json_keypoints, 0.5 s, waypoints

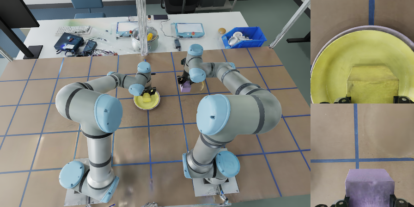R 525 -260 156, 0 0 -100, 1 -100 0, 51. L 521 11 49, -1 0 -100, 1 -100 0, 51. Camera -110 -14 1038, 50 -3 -87, -6 -100 0
{"right": {"points": [524.6, -260.7, 275.9, 524.6, -225.1, 156.0, 525.3, -295.8, 155.8]}, "left": {"points": [521.8, 11.4, 168.8, 521.6, -24.1, 48.8, 520.6, 47.0, 48.8]}}

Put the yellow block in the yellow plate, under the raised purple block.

{"right": {"points": [524.6, -260.6, 275.8, 524.8, -244.9, 155.9, 525.1, -275.9, 155.8]}, "left": {"points": [520.8, 11.9, 178.1, 520.9, -41.7, 58.0, 519.3, 65.9, 58.2]}}
